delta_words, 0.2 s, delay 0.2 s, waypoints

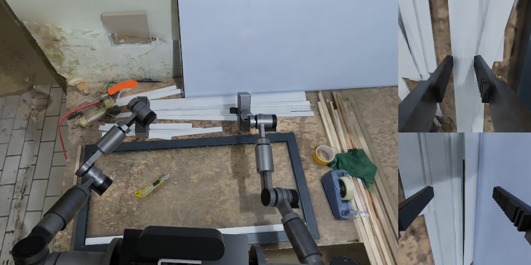R 193 1148 733, -1 73 69, -3 -69 73, 68. L -228 1167 637, 1 97 25, 0 25 -97, 24. Camera 1221, 0 89 46, 100 0 0

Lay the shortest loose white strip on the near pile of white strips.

R down 1 tipaway 0 open 1 L down 29 away 8 close 24
